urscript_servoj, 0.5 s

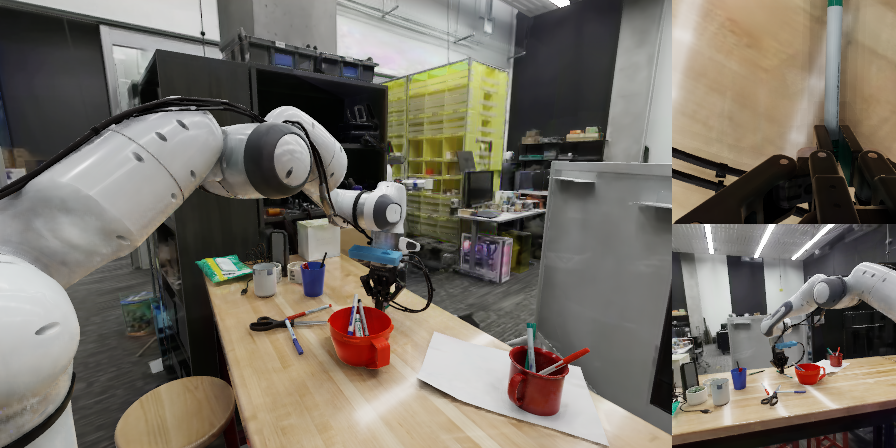R joints -3 53 -2 -68 1 111 -3, 710 -53 25, -20 0 -98, 3 100 -1, 12. Camera -44 -406 432, 82 54 -20, 54 -84 -1
servoj([-0.0508, 0.9190, -0.0310, -1.1793, 0.0111, 1.9318, -0.0555])
rq_move(221)

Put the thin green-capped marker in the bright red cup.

servoj([-0.0854, 0.4868, 0.0485, -1.6643, 0.0349, 2.3192, -0.3122])
rq_move(255)
